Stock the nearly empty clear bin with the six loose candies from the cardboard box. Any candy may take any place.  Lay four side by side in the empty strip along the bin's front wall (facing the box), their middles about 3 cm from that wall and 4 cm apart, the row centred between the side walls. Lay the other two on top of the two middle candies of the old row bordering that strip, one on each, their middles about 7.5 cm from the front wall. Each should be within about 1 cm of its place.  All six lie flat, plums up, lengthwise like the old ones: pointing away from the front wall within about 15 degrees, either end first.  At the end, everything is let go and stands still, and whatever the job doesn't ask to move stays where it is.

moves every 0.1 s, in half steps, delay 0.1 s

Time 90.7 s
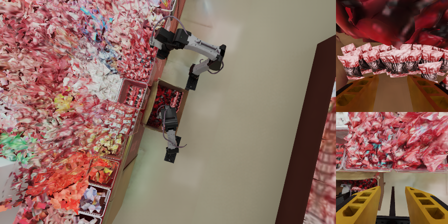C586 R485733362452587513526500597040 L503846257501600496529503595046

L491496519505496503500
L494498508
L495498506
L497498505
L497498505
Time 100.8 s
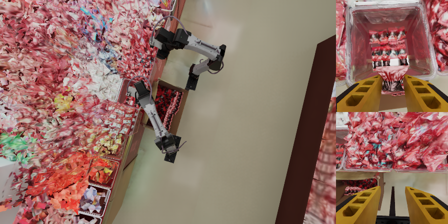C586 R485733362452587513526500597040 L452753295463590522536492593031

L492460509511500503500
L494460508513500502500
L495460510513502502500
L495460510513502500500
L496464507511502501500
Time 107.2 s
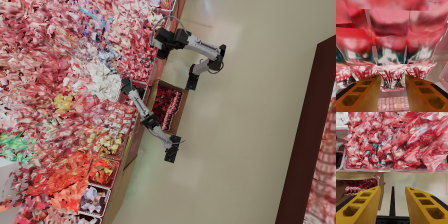C586 R485733362452587513526500597040 L452791301525597500526493596040

L496498501
L496504501
L498506499
L498506499
L498506499
L498504499
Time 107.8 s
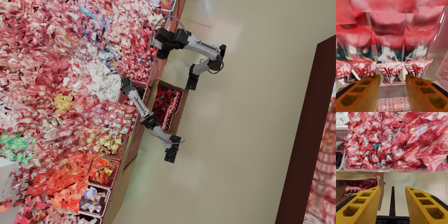C586 R485733362452587513526500597040 L452790301524597501527492596040

hold
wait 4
L491486499502500506500
L485472498505500509500
L479456498509500514500
L475440499512500517500
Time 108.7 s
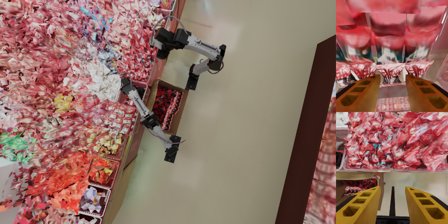C586 R485733362452587513526500597040 L452791301524597501527493596040

L470420499515500522500
L465404496517500528500
L460390493521500533500
L457386488522500539500
L461380483522500544500
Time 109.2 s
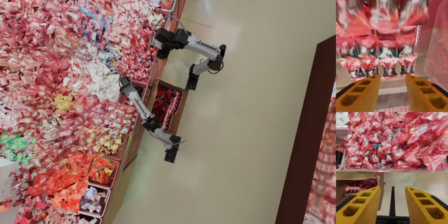C586 R485733362452587513526500597040 L448782302514599508528488595040

L470374476519500549500
L489372470516500552500
L506374467515500554500
L538396461510502547500
L558418457507504542500
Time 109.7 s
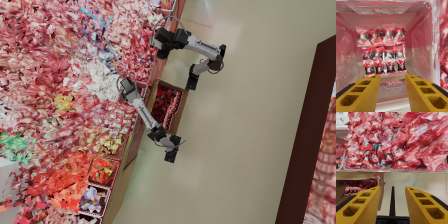C586 R485733362452587513526500597040 L444760300482596524533483593040

L567436452504504534500
L568456450502506527495
L568468450501510518495
L570476449502512512495
L551480461503508510495
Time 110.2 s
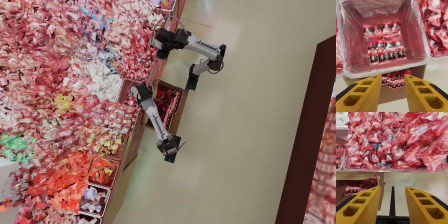C586 R485733362452587513526500597040 L460752293470592527543488589035

L550492459502514506495
L553506454499518504495
L565516445496524501495
L551506461501520502495
L546514461502524499495
